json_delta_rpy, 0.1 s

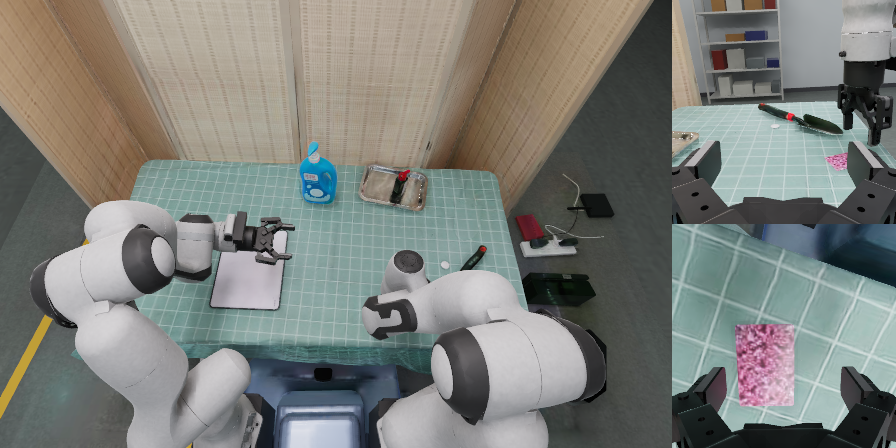R 304 -193 75, -2 0 -100, -33 94 1, 78. L 457 106 207, 1 -100 -9, -100 0 -5, 85. Camera -86 -21 1189, 53 0 -85, 3 -100 2

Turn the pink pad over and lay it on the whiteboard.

{"right": {"position": {"x": -0.1, "y": -1.9, "z": -2.1}}, "left": {"position": {"x": -1.5, "y": -2.7, "z": 1.0}, "rotation": {"roll": -0.9, "pitch": 0.1, "yaw": 0.2}}}
